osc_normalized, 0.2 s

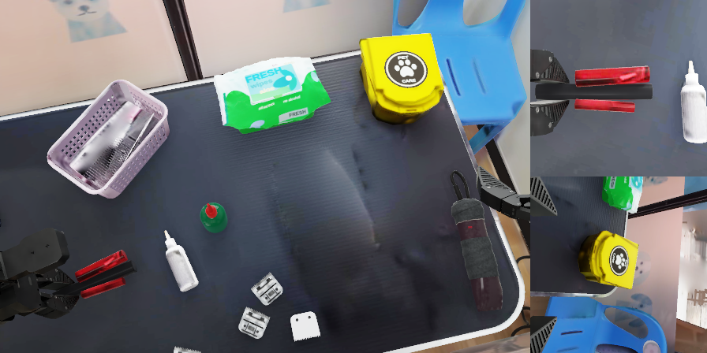R 370 -358 174, 78 19 -60, 24 -97 1, 108. L 263 371 49, 2 -13 -99, -96 -28 1, 20. Camera 161 45 815, 33 -4 -94, -13 -99 0

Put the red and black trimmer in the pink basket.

[0.000, 0.000, 0.000, 0.000, 0.000, 0.000, -1.00, 0.152, -0.029, 0.225, -0.001, 0.008, 0.107, 1.00]
